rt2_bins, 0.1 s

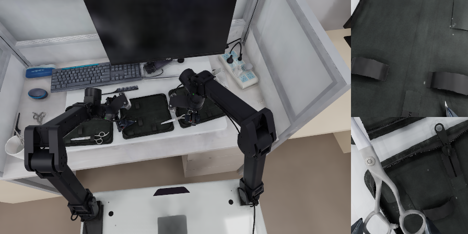R 333 -117 116, 1 12 -99, 98 -20 -2, 56. L 383 158 73, 25 -66 -71, -93 -36 0, 87. Camera -82 -22 917, 46 -3 -89, -9 -100 -1

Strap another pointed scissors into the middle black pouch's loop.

0 128 130 124 128 128 128 105 128 128 128 128 128 128 0
